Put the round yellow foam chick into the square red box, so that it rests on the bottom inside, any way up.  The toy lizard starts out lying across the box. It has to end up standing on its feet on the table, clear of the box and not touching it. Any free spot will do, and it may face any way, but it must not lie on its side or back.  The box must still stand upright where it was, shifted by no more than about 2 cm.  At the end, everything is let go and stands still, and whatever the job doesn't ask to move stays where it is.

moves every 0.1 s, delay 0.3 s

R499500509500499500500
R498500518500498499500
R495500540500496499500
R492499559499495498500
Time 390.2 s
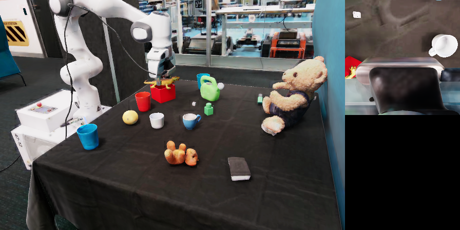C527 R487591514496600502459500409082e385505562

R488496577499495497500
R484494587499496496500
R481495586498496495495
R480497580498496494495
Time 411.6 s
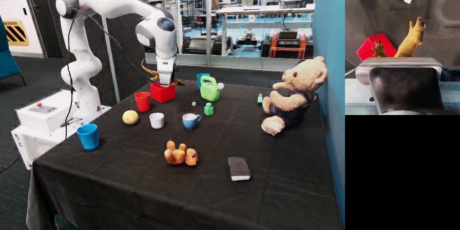C527 R488589514496591541489541409025e394507555

R469505442473516494490
R469504442473516495490
R469503442473515496490
R469503441473515497490
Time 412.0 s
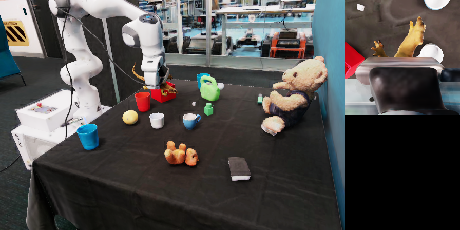C527 R480590493505599515475516405025e387506556

R469504441473515498490
R470504440474514499490
R471504441476513500490
R472506440477512501490
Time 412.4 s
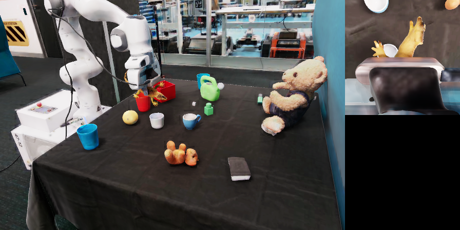C527 R471590472506599484459488410025e383505556

R474510438478512502490
R478522438481511502490
R481533438483509502490
R489547447486507502490
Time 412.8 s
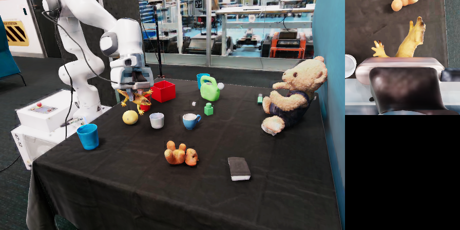C527 R460588453499591458446464424025e384505555

R495557455489505502490
R503561470494502502490
R508560480
R510550488
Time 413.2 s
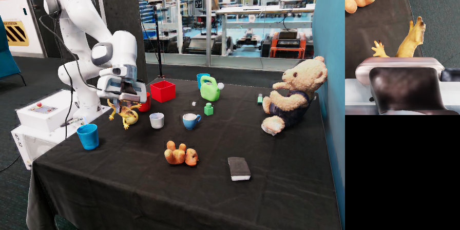C527 R451597438490582444439450438025e389507548

R510541491
R508530494499497499490
R507522495499497498490
R506515496500497498490
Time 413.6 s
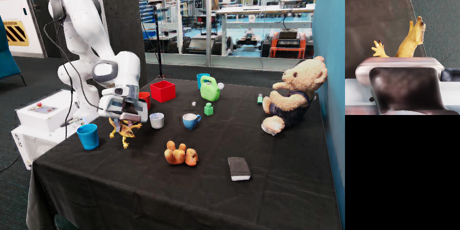C527 R451612435488581442439448440024e396511541

R506511497500497499490
R507509497500497499490
R507509497500497499490
R507509498
